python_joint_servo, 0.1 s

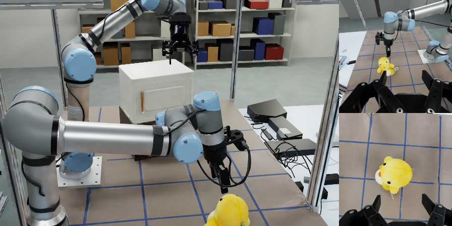R joints 93 -89 96 -110 -90 -2, 550 -215 297, 18 0 -98, 8 -100 1, 87. L joints -74 -96 -51 -147 40 -238, 477 148 608, -8 -81 -58, -99 10 -1, 80. Camera 256 -1149 988, 12 90 -41, 99 -13 0
right.servo_j([1.623, -1.547, 1.679, -1.918, -1.575, -0.034])
right.gripper.move(0.087)
left.servo_j([-1.300, -1.673, -0.896, -2.567, 0.698, -4.149])
left.gripper.move(0.080)

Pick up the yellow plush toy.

right.servo_j([1.622, -1.609, 1.942, -2.307, -1.557, -0.040])
right.gripper.move(0.088)
